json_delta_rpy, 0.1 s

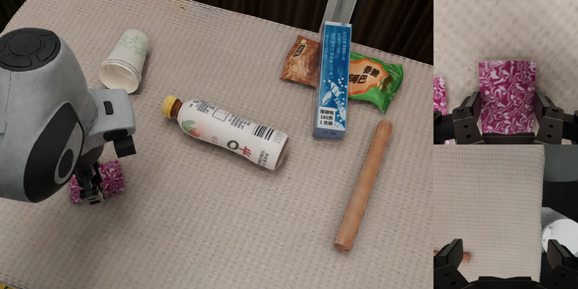R 325 -245 290, -2 -1 -100, -100 -2 2, 85. L 379 316 18, 0 0 -100, -77 -63 0, 53. Camera 151 7 751, 43 18 -88, 40 -92 0

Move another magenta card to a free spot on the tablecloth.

{"left": {"position": {"x": -1.4, "y": 0.3, "z": 2.4}, "grip": 0.82}}
